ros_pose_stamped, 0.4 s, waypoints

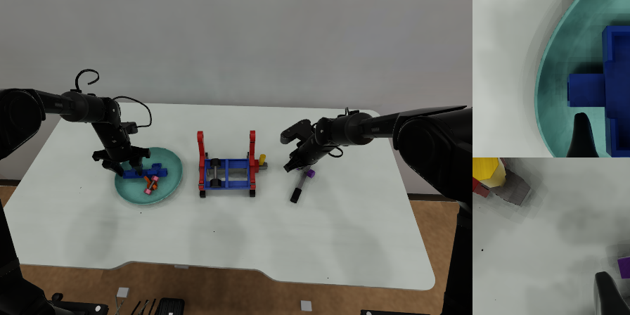R 426 -164 58, 27 14 -95, 62 -78 6, 24. L 376 316 50, -11 -1 -99, 13 -99 0, 47. Camera 10 -9 658, 58 3 -82, 6 -100 0
right_pose: {position: {x: 0.4265, y: -0.1642, z: 0.0577}, orientation: {x: -0.932, y: -0.328, z: -0.153, w: 0.023}}
right_gripper: {position: 0.0238}
left_pose: {position: {x: 0.3764, y: 0.3165, z: 0.0502}, orientation: {x: 0.996, y: 0.063, z: -0.057, w: 0.004}}
left_gripper: {position: 0.0468}

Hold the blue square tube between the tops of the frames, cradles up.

right_pose: {position: {x: 0.4381, y: -0.1812, z: 0.0646}, orientation: {x: -0.916, y: -0.389, z: -0.094, w: 0.015}}
right_gripper: {position: 0.0229}
left_pose: {position: {x: 0.3765, y: 0.3165, z: 0.0502}, orientation: {x: 0.996, y: 0.063, z: -0.057, w: 0.004}}
left_gripper: {position: 0.0466}
